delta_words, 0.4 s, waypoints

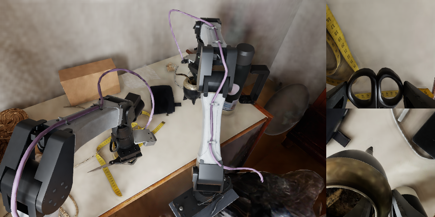R 161 579 705, -1 100 2, 72 -1 69, 19. L -115 637 363, 0 100 1, 44 1 -90, 58. Camera 712, 0 74 67, 100 -1 0

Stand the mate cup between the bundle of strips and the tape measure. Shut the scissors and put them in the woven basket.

R left 53 up 41 near 51 tipaway 2 close 13 L left 58 up 65 away 7 tipaway 3 ccw 8 tipright 3 close 11
